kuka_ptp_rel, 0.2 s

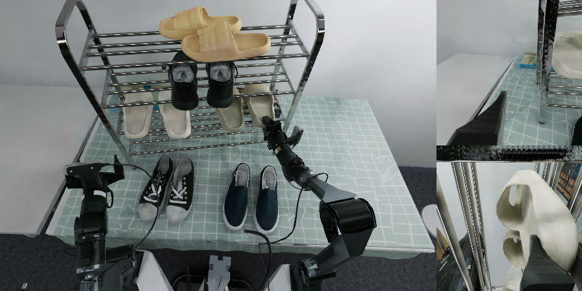R joints 15 95 -51 -9 -39 97, 474 -159 240, 93 35 -6, -5 -4 -100, 26. L joints 18 28 -31 10 19 -10, 228 370 298, 90 35 -25, 33 -93 -13, 95. Camera -113 10 907, 57 1 -82, 5 -100 3

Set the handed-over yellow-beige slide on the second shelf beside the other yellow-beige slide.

R: PTP_REL {A1 0.17, A2 0.92, A3 -0.48, A4 0.75, A5 0.16, A6 -0.68}
R: GRIP(0.0)
L: PTP_REL {A1 -0.24, A2 0.11, A3 0.02, A4 0.29, A5 -0.11, A6 -0.33}
L: GRIP(95.2)
